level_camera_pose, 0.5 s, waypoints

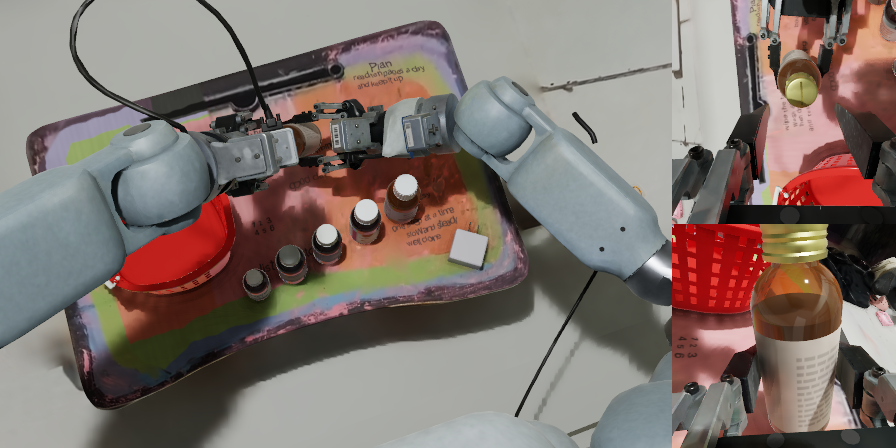R -68 1104 423, -90 44 7, -13 -41 90, 48. L -87 993 373, 26 86 43, 21 39 -90, 48. Camera 1204, 0 96 27, 100 0 0
R483776356410544507487459590048 L478748343526586543521539410048

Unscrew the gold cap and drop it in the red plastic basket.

R483776356410544507487459590004 L481758348526587543520538410044
